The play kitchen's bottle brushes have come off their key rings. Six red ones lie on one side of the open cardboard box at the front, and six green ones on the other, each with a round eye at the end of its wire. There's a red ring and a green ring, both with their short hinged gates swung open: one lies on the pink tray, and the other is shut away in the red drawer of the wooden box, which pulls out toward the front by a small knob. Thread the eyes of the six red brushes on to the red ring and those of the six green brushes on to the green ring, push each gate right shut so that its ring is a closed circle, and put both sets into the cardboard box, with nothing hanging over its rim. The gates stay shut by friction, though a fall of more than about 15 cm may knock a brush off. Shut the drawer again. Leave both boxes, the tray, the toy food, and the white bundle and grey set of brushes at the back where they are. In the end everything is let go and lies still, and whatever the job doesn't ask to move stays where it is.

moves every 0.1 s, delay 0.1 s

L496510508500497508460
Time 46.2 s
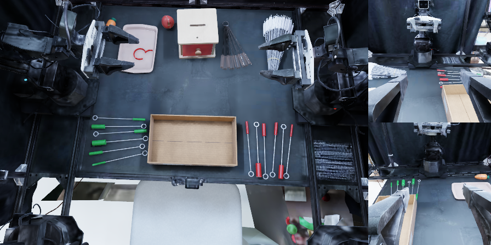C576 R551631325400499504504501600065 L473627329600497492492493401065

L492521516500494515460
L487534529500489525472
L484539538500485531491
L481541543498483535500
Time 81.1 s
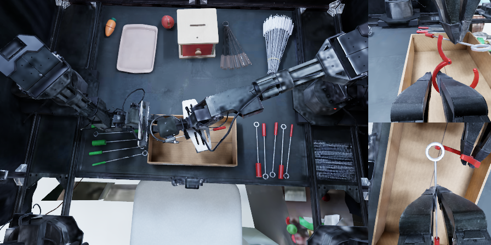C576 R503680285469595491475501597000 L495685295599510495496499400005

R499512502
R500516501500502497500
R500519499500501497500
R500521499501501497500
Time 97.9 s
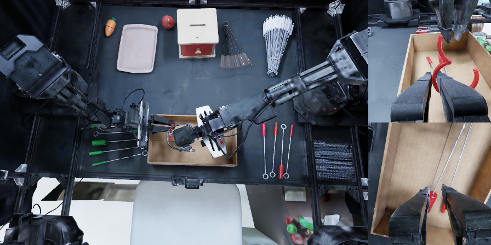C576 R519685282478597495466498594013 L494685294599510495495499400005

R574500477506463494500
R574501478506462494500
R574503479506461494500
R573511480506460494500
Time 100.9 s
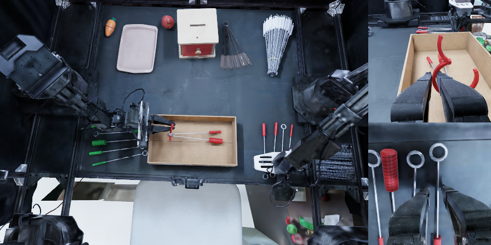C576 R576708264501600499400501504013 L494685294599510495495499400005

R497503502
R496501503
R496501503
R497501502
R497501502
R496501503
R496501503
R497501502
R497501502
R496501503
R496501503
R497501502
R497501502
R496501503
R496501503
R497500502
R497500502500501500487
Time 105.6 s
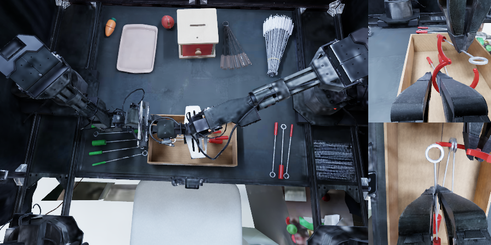C576 R503684283472596497493501600001 L494685294599510495495499400005

R495493501
R495492501
R496492501
R496493500
R496493500
R497493500
R497493499
R498494500
R498494499
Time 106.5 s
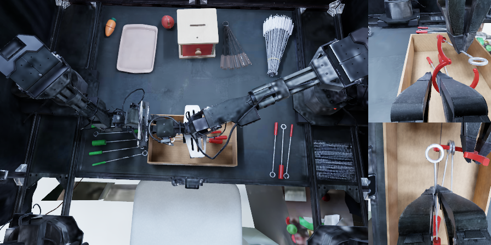C576 R502684283470595497493501600001 L494685294599510495495499400005

R499495500
R500497500
hold
hold
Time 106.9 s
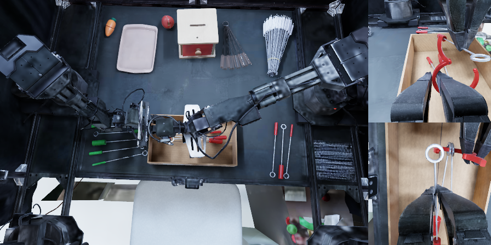C576 R502682283469595497493501600001 L494685294599510495495499400005

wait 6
R500502501500501499500
R499502503499502499500
R499506502
R498509502
R499512499
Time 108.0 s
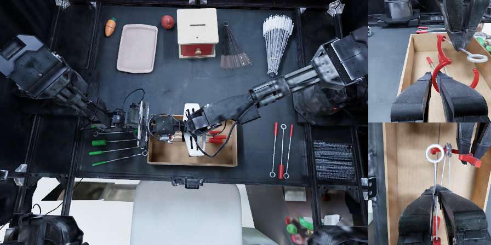C576 R501682284469595496495502600001 L494685294599510495495499400005

R500516499501501498500
R501520499501500497500
R501523498501499497500
R500523499501500497500
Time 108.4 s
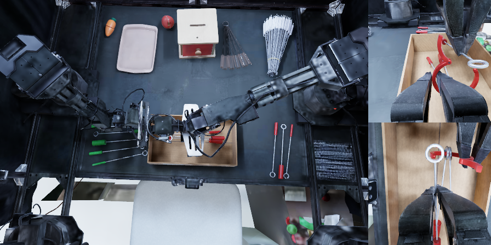C576 R500684284468595496496503600001 L494685294599510495495499400005

R500524499501500497500
R501521500501500497500
R502518500501500497500
R503516500501500496500
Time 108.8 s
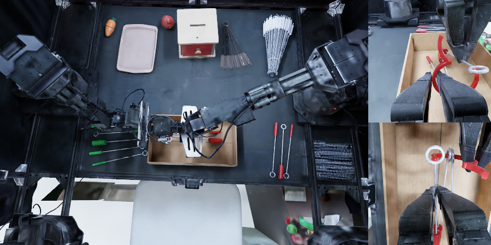C576 R499686283468595496496503600000 L494685294599510495495499400005

R503516500501500497500
R503515501501500497500
R503515501502500497500
R503514501502500497500
R503514500501500497500
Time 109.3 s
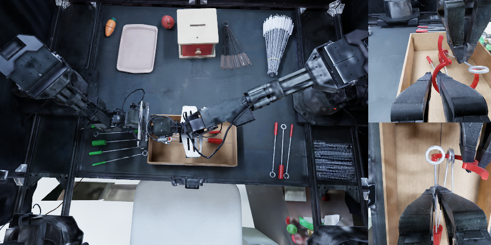C576 R499686283469595496496503600000 L494685294599510495495499400005

R503509500
R502501500
R501496500501500499500
R500490501
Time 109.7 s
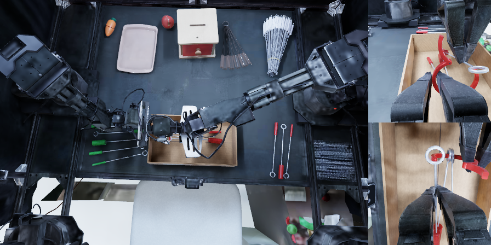C576 R500686284469595497496502600000 L494685295599509495495499400005

R502486498500500498500
R503481496500500497500 L500502500
R505487496501500496500
R506494496501499495500
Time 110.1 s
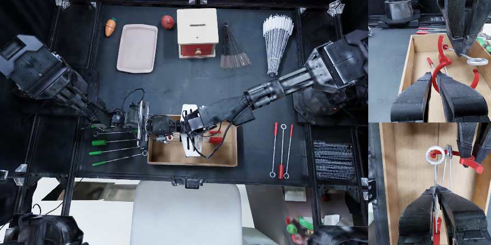C576 R501682284474596498498501600000 L494685295599510495495499400005

R504498497501499496500
R502500497
R501503497
R500503497
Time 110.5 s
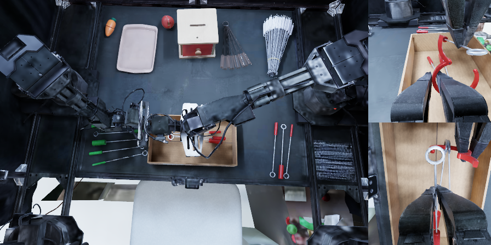C576 R502681284476597499498501600000 L494685295599510495495499400005

R500502496
R500502497
R501502497
R501501497
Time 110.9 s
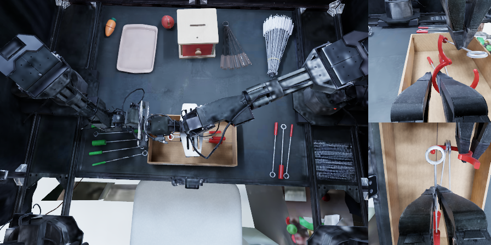C576 R502682284477597499498501600000 L494685295599510495495499400005

R501500497
R500500498
hold
hold
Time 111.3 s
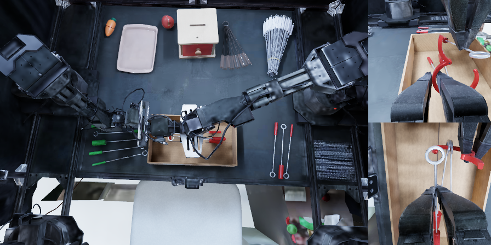C576 R502682283477597498497501600000 L494685295599510495495499400005

hold
R499502501
R499505502500502499500
R498509502
R498511502
R497510502
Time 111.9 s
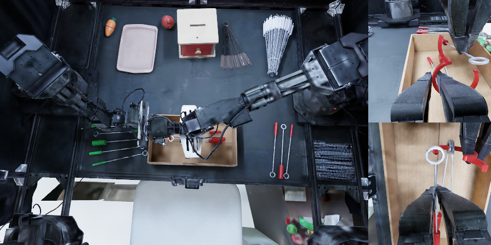C576 R501684283478598499497501600000 L495685295599510495495499400005

R497510502
R498511502500501499500
R498513502
R498514502
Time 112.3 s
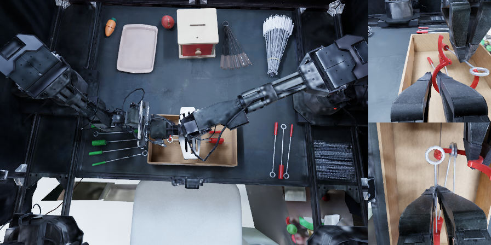C576 R501688283479598499497501600000 L495685295599510495495499400005

R497514503500502499500
R497509503
R499505504
R498501504
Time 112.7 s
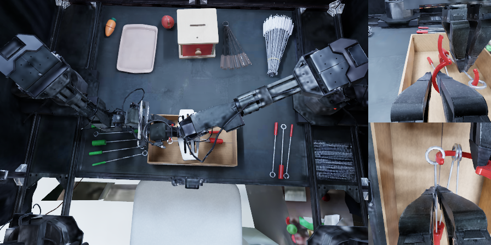C576 R500691283480598499497500600000 L495685295599510495495499400005

R498500503
R498500504
R498500504
R499500503
R499500502
R499500503
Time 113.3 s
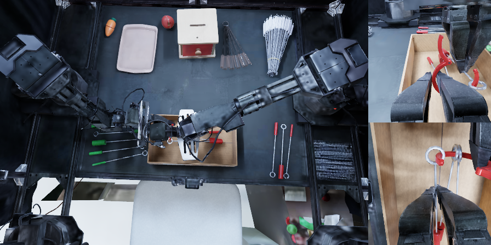C576 R500691283479598499497501600000 L495685295599510495495499400005

hold
hold
hold
hold
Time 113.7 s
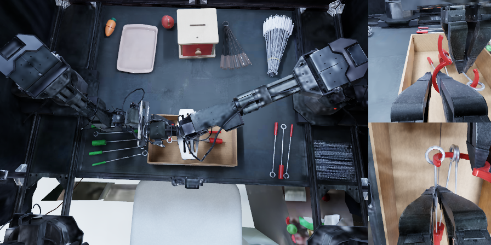C576 R500691283479598499498501600000 L495685295599510495495499400005

hold
R501500499500500500514
R501500500500500500514
R501500499500500500510
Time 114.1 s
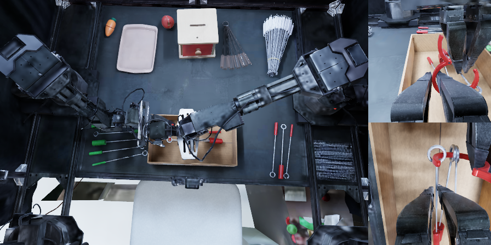C576 R500691283479598499498501600012 L495685295599510495495499400005

hold
hold
hold
hold
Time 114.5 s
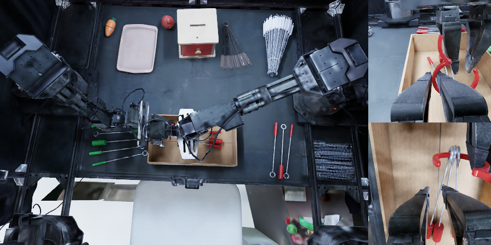C576 R500691283479598499498501600013 L495685295599510495495499400005

R509490500
R518479499500499500500
R538475495501491499500
R556477489502483498500
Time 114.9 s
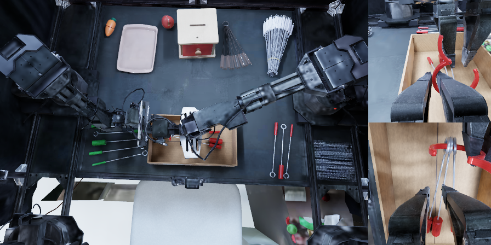C576 R505687284480598499497500600013 L495685295599510495495499400005

R571488483503473496500
R577496480503468496500
R579502481504466495500
R580503482504465495500
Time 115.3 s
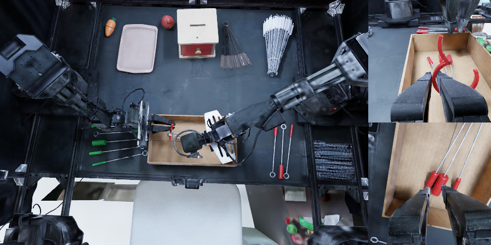C576 R527685279485599498467497594013 L495685295599510495495499400005

R580506483503463495500
R580509484503462495500
R578516485504461495500
R577522486504460494500
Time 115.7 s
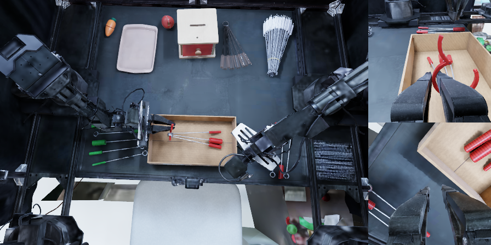C576 R554687272492600497429497570013 L495685295599510495495499400005

R574528487504459494500
R571531488503459495500
R550532492503472496500
R530530496502484497500
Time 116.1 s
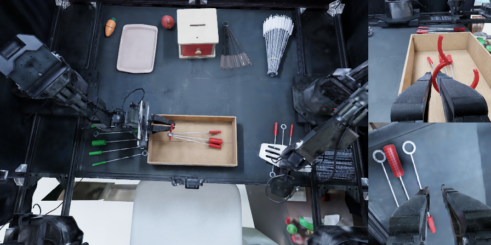C576 R578695265498600498404499529013 L495685295599510495495499400005

R513522501502493498500
R508514503502497498500
R507508503502498498500
R507507503502498498500
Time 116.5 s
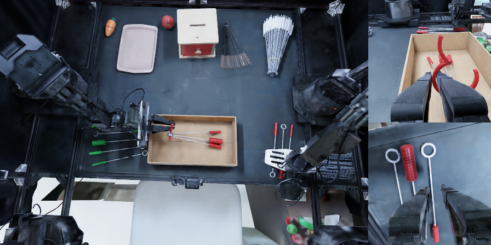C576 R581700264499600498402499521013 L495685295599510495495499400005

R506507503502498498500
R506507502502498498500
R505505502
R504503501
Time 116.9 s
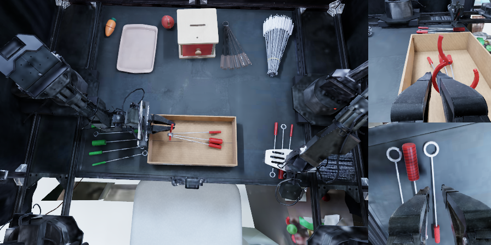C576 R582701265500600499402500520013 L495685295599510495495499400005

hold
hold
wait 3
R499504503500498500500
R499508506500496500500
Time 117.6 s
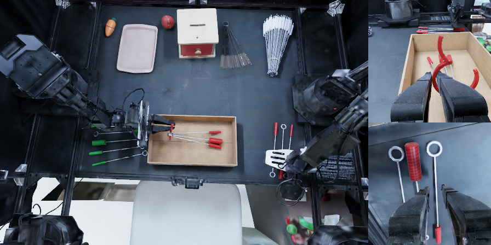C576 R583702265501600499402501519013 L495685295599510495495499400005

R499510506
R499510503
R497510502
R497510502
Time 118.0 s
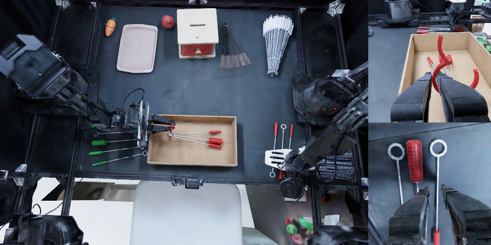C576 R584705266501600499401501515013 L495685295599510495495499400005

R498510502
R498510503
R497506502
R497503502
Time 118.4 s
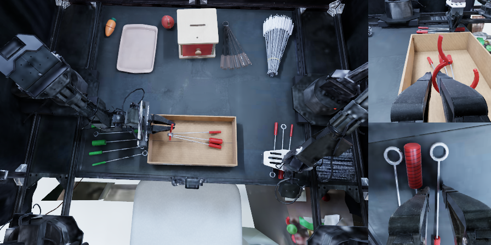C576 R584709266501600499401501515013 L495685295599510495495499400005

R497501502
R497501502
R497501502
R497501502
R497501502
R497501502
R497501502500501500486
R497501502500501500486
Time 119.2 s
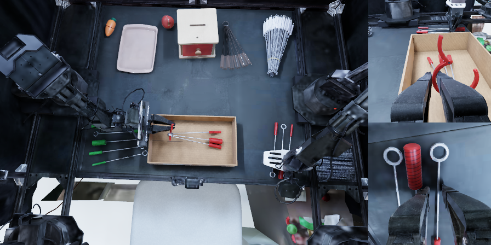C576 R584709266501600499401501515009 L495685295599510495495499400005

R497501502
R497501502
R497501502
R497501502
R494486502
R491472503499501500500
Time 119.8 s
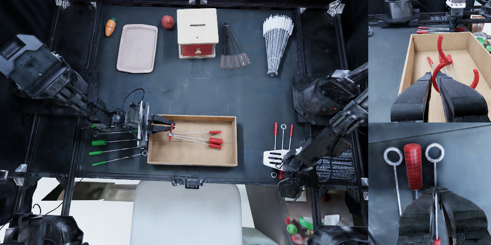C576 R584709266501600500401501515001 L495685295599510495495499400005

R481453502496505502500
R471441499494510504500
R451445502494524506500
R435454506494536507500
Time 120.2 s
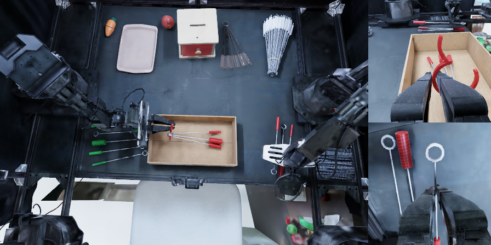C576 R578695268500600498403501522001 L495685295599510495495499400005

R424464509494544508500
R419471511495545509500
R418475511495544509500
R417475511494543509500
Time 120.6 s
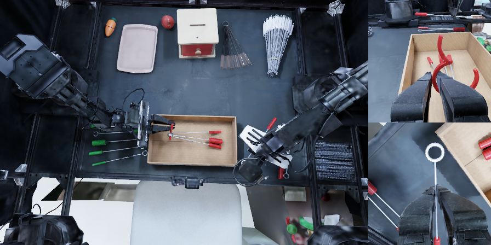C576 R554685273490599495427496568001 L495685295599510495495499400005

R417475511494542510500
R417474512494541510500
R420474512493537510500
R422474512493535510500
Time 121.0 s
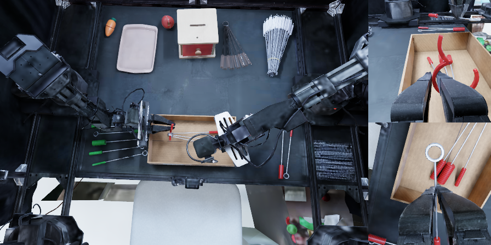C576 R527679277479598497471497596001 L495685295599510495495499400005

R439482510495526508500
R455489507497517507500
R471496504498509505500
R480500502498505504500
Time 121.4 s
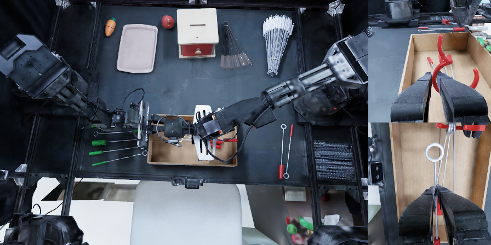C576 R508677281473596500501500600001 L495685295599510495495499400005

R484503502499503504500
R485503502499502504500
R486502502499502504500
R487503502499502504500
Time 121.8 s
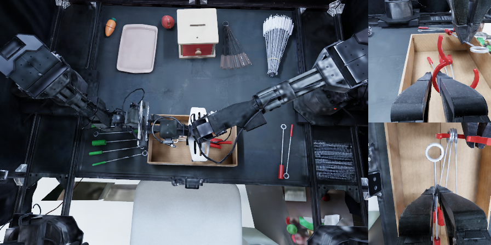C576 R505682281473596500502500600001 L495685295599510495495499400005

R489498502499502504500
R492494502499502503500
R494491503499502503500
R494491503499502503500
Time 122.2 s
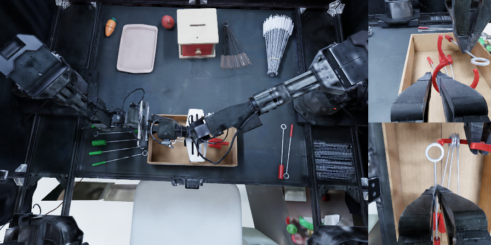C576 R504684281472596500502500600001 L495685295599510495495499400005

R494491503499502503500
R495491504
R495491503
R496491501
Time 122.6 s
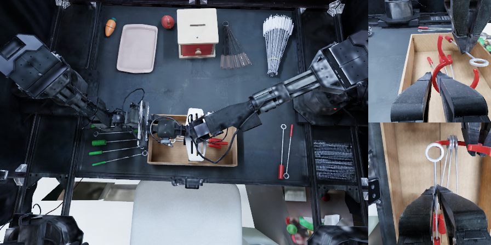C576 R503684282471596500504501600001 L495685295599510495495499400005

R497491500
R498492499
R498493499
R499495499
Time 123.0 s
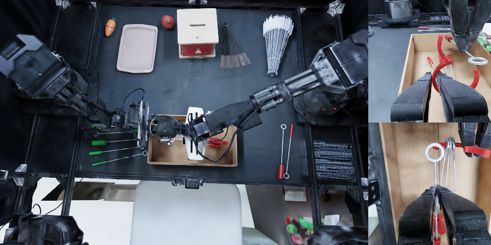C576 R503683282470595500504501600001 L495685295599510495495499400005

R499498499
hold
hold
hold
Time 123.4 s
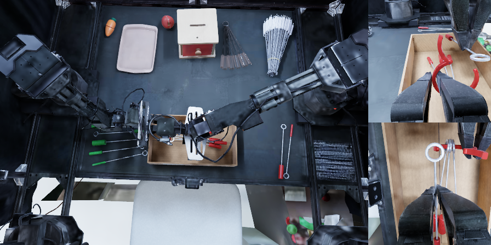C576 R502682282469595500504501600001 L495685295599510495495499400005

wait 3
R500501501500501500500
R498501502499502500500
R498505502
R497509502500502499500
R498511502
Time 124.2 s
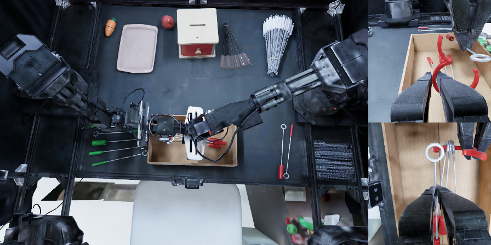C576 R502682282469595500505502600001 L495685295599510495495499400005

R499515502
R499519501
R498521501
R498523502501500497500
